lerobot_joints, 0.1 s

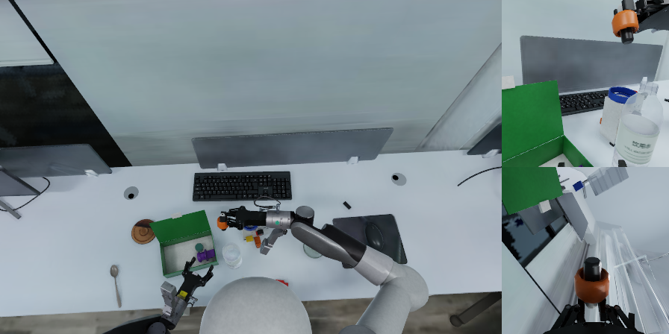R joints 57 44 -64 -102 -88 -20 -25, 409 85 322, 11 99 -2, -87 10 48, 16. L joints -34 83 105 -128 -41 -39 36, 304 188 122, 87 -45 -20, -44 -89 11, 68. Camera 55 -5 1252, 50 0 -87, -4 -100 -2
{"right_j1.pos": 57.3, "right_j2.pos": 43.7, "right_j3.pos": -64.2, "right_j4.pos": -102.0, "right_j5.pos": -88.1, "right_j6.pos": -19.7, "right_j7.pos": -24.5, "right_grip.pos": 24, "left_j1.pos": -33.7, "left_j2.pos": 82.8, "left_j3.pos": 104.9, "left_j4.pos": -127.8, "left_j5.pos": -41.2, "left_j6.pos": -38.5, "left_j7.pos": 35.6, "left_grip.pos": 98}

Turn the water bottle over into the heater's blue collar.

{"right_j1.pos": 55.1, "right_j2.pos": 47.9, "right_j3.pos": -64.3, "right_j4.pos": -108.5, "right_j5.pos": -92.4, "right_j6.pos": -15.5, "right_j7.pos": -22.8, "right_grip.pos": 0, "left_j1.pos": -28.9, "left_j2.pos": 72.8, "left_j3.pos": 106.5, "left_j4.pos": -123.5, "left_j5.pos": -25.7, "left_j6.pos": -39.2, "left_j7.pos": 49.8, "left_grip.pos": 100}
